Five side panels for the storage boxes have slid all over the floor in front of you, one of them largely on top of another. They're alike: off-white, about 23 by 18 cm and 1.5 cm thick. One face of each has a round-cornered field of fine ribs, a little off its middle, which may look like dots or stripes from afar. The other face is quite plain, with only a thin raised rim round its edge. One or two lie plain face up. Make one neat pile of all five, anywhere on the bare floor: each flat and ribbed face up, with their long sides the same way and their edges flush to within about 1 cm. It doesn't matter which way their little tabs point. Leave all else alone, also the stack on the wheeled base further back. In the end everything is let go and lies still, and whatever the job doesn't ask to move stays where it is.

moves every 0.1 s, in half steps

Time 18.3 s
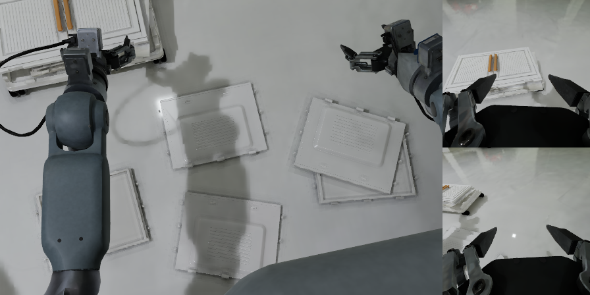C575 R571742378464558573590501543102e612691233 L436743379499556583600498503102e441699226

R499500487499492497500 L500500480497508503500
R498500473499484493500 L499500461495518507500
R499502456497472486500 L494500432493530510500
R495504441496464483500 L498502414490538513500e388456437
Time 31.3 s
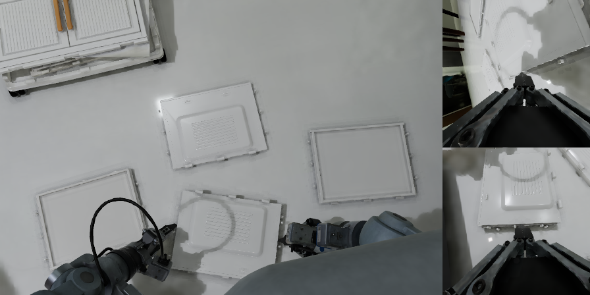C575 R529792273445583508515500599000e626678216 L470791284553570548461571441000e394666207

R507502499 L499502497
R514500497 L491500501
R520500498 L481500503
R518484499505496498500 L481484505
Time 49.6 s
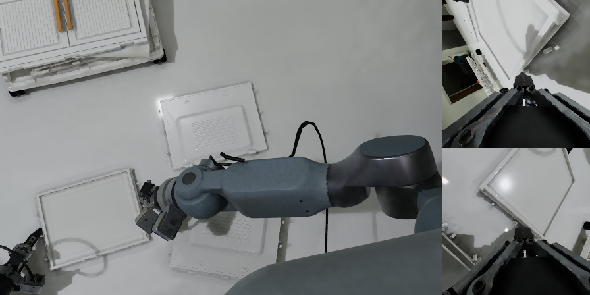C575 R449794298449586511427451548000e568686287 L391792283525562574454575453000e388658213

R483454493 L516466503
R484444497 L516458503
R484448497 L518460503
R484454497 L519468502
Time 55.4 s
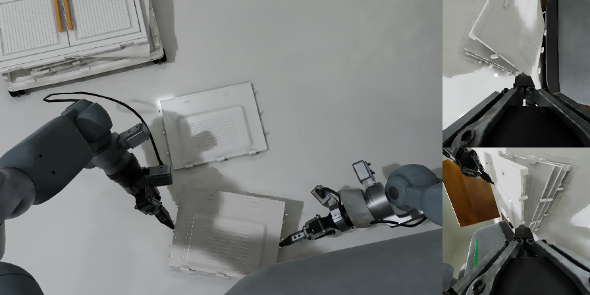C575 R528779269417544466545589505000e630673258 L470780279551561440511426434000e414665268

R485516509 L517524496
R485502509 L518510494
R486494507 L518500493
R485490509 L518496494
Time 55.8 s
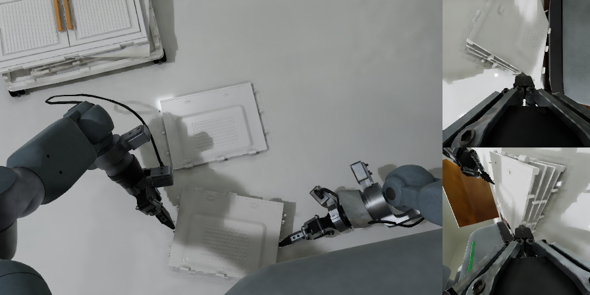C575 R528782270417543466544589505000e628674261 L470782279551561440511426434000e417666268

R485488509 L518496494
R485488509 L518496494
R485488509 L519496495
R485488509 L519496495
R485488509 L518496494
R485488509 L518494493
R485488509 L520494493
R485488509 L519494495
R485488509 L519494495
R485488509 L519494495
R487490510500498504500 L520496489498496495500
R487490510500494504500 L520496483498492495500
R490492509 L515496485497494497500
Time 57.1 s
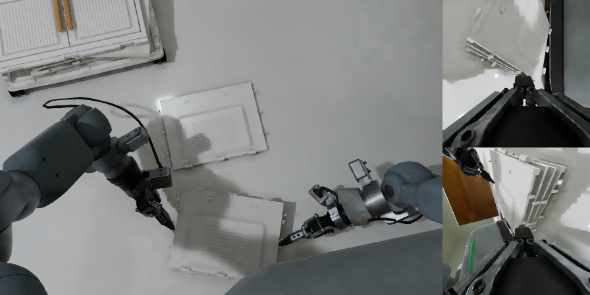C575 R528782270418543464544590506000e627674262 L470783278553561441513426434000e416666267

R495492507e498492525 L511496490
R501494503e500488526 L506496496
R506498501 L501498498
R513498499 L491498501e503492512
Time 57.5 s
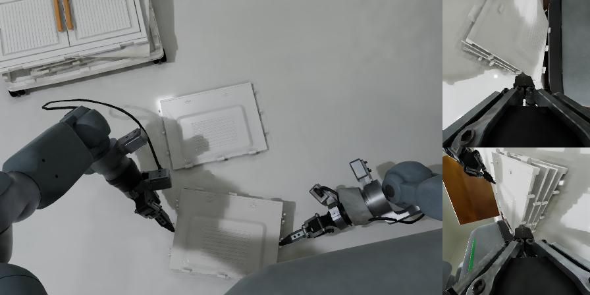C575 R528781270417542464542590507000e627673265 L470782277554560441511425435000e415666267

R521500496 L481498503e501488513
R516486498504496500500e515474515 L480486502504500502500
R512476497510492498500e524464521 L488474503508498501500
R504470515524482499500 L495468511517496501500
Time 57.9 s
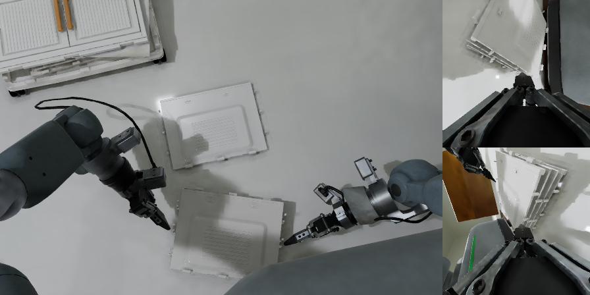C575 R530779270418544463542590515000e629669268 L467780279554563445512429431000e410661267

R500470530535476500500 L498470521524496499500
R496478566541472500500 L495474541529498499500
R493484588543468501500 L494484560530498500500
R490494613546470500500 L493494577533496499500
